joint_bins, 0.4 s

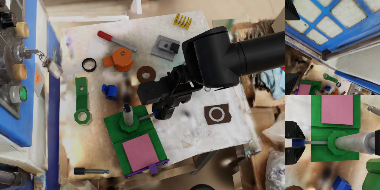R joints -65 -74 80 -126 -52 60 24, 375 -242 37, 11 26 -96, 92 -40 -1, 16. L joints 136 39 -172 -118 -164 69 48, 265 234 528, 54 -9 -84, -16 -99 0, 108. Camera 169 35 1039, 26 -26 -93, -71 -71 0

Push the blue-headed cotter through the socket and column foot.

129 136 126 132 122 128 121 0 128 128 128 128 128 128 128 255
